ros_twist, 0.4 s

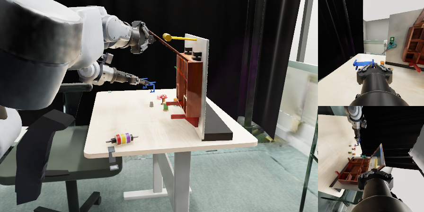R 476 180 341, 59 80 -14, 8 11 99, 0. L 498 573 112, 91 29 -30, 30 -95 -1, 10. Camera 350 -734 406, 15 94 -30, 99 -15 0

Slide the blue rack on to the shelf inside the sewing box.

right_twist: {linear: {x: 0.000, y: 0.000, z: 0.000}, angular: {x: 0.00, y: 0.00, z: 0.00}}
right_gripper: {position: 0.000}
left_twist: {linear: {x: 0.004, y: -0.221, z: 0.068}, angular: {x: -0.01, y: 0.02, z: -0.25}}
left_gripper: {position: 0.000}
